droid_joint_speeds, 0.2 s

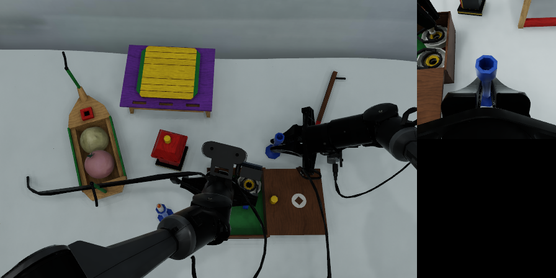R joints -2 142 -92 62 60 54, 443 -120 44, 3 76 -64, 100 -5 0, 11. L joints -49 127 -71 53 24 -84, 354 0 60, 50 -9 -86, 19 98 1, 10. Camera 163 18 791, 36 2 -93, 6 -100 0

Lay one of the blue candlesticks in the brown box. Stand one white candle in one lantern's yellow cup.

[0.00, 0.00, 0.00, 0.00, 0.00, 0.00, 1.00, 0.00, 0.06, 0.00, 0.12, -0.04, -0.13, 1.00]
